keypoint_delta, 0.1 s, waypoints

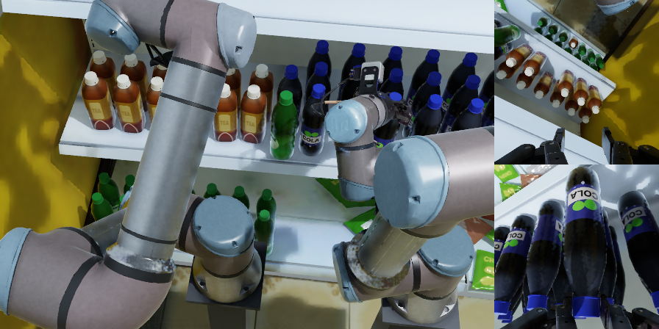R 334 1064 921, 50 55 66, -80 0 60, 32. L -190 755 846, -22 88 43, -89 0 -47, 45. Camera 1792, 0 82 57, 100 0 0

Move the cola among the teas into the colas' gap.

R505513516486484522538484485 L500500500495500497503500502
